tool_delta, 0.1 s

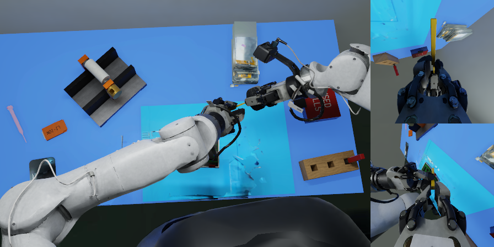R 162 842 277, -77 63 -7, 51 68 53, 8. L 126 868 266, 51 68 52, -42 -34 84, 7. Camera 1005, 0 97 25, 100 0 0

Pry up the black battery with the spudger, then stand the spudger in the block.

R500500500500500500528 L502499501500501501493
